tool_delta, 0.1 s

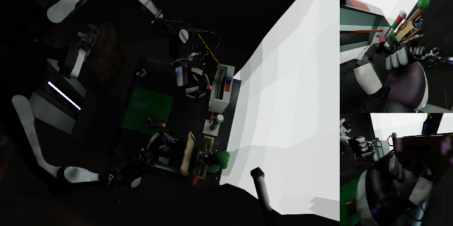R 48 1048 119, 96 -7 -27, -27 -1 -96, 17, tips 20 93 72, 20 50 76, 16 74 8, 35 72 0, 52 73 -14. L 142 1042 384, 73 61 -29, -37 0 -93, 22, tips 33 -93 68, 30 -43 69, 21 -72 11, 36 -69 -3, 50 -67 -14. Camera 1162, 0 97 26, 100 0 0

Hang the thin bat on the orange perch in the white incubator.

R501499505500499500483i500499500l500500500 L503501506499500500478l500500500
